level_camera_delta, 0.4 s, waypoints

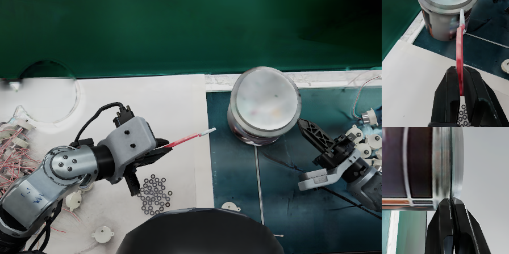R 206 603 181, -68 1 73, -1 -100 1, 0. L -43 551 123, 75 58 32, 40 -2 -91, 6. Camera 706, 0 96 28, 100 0 0

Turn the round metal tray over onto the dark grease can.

R505499494500500501500 L521498511500500501494
